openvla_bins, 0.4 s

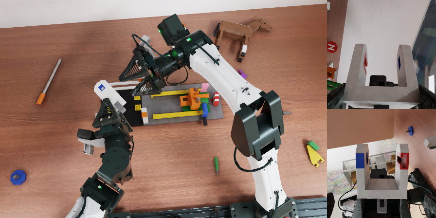R -91 -65 729, -87 49 2, 23 36 90, 87. L -140 -3 720, -20 -89 40, -24 -36 -90, 62. Camera 910, 1 -33 -94

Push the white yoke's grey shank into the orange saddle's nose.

108 139 133 131 128 128 232 129 127 127 127 128 129 126
